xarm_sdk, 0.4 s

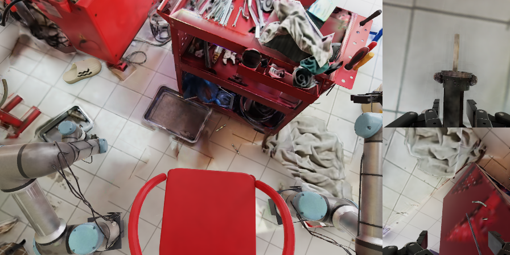R 380 -689 625, 49 0 -87, -2 100 -1, 87. L 507 587 55, -1 0 -100, 41 91 0, 42. Camera 64 29 1454, 32 -4 -95, -14 -99 0
right.set_servo_cartesian([380.2, -688.6, 625.1, -179.5, 29.0, -178.4])
right.set_gripper_position(848)
left.set_servo_cartesian([506.5, 587.1, 55.0, 180.0, -0.5, 155.9])
left.set_gripper_position(409)

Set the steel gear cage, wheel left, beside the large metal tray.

left.set_servo_cartesian([503.9, 528.1, 53.3, 179.9, -0.4, 175.7])
left.set_gripper_position(13)
